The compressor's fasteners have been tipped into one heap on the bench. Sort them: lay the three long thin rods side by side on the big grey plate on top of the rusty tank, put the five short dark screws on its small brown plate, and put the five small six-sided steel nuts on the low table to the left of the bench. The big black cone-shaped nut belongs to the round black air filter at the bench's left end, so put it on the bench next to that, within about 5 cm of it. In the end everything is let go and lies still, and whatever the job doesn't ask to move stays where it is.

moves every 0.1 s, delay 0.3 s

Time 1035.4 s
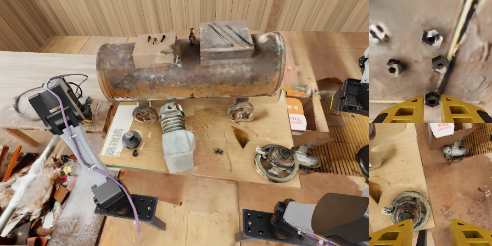C555 R594601330517590541593498465029 L365685391500600504600499510011

L498498509503503500500
L498498507503502500500
L500499504
hold
hold
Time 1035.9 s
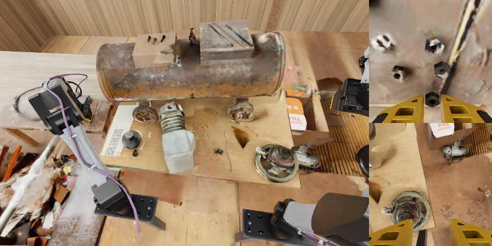C555 R594601330517590541593498465029 L365685392500600506600500508011

hold
hold
L501501498
hold
hold
L501501498
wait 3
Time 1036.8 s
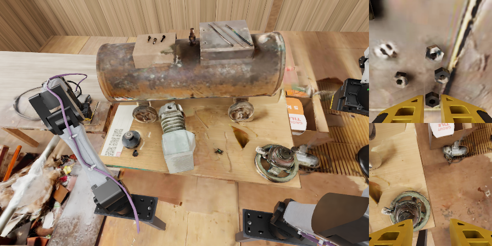C555 R594601330517590541593498465029 L364685393500600508600500507011

hold
hold
L500499500500500500514
L499499500500500500511
L500499500500500500506
L500499500
